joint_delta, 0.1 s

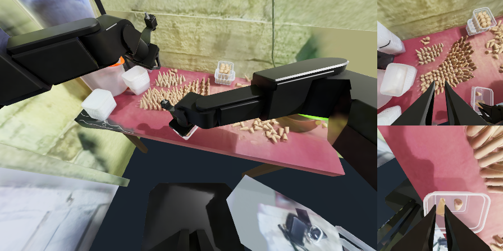R joints -68 11 102 -107 -74 -46 67, 451 50 38, 11 14 -98, 79 -61 0, 16. L joints 74 -42 -79 102 77 30 -58, 642 150 192, 51 -27 -82, -47 -88 0, 19. Torso joints 100. Base. Camera 218 26 465, 51 0 -86, 0 -100 0

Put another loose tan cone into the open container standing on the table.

R502500500500502502500515 L500500500500500500500501 B500500500
